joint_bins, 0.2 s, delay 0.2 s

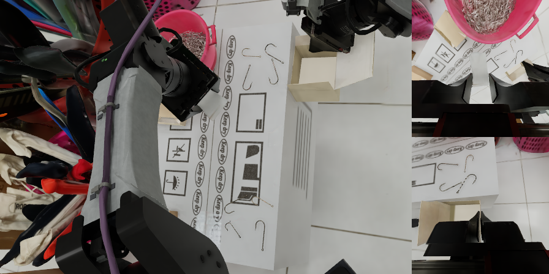R joints 4 114 33 41 -36 -18, 366 -106 -28, 59 62 -51, 67 -73 -12, 2. L joints -19 106 85 -49 -7 -20, 378 101 105, 36 0 -93, 5 -100 2, 41. Camera 0 5 697, 46 20 -86, -55 -70 -46

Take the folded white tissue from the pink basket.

128 128 128 128 128 128 1 128 120 108 139 139 153 0
